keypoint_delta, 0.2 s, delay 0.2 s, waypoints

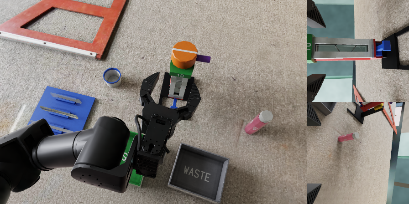R 457 508 -6, -13 60 79, 99 3 14, 108. L 61 546 310, 33 27 90, -94 0 35, 92. Camera 761, 0 91 41, 100 0 0

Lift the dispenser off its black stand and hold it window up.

L529516530464498498480498522
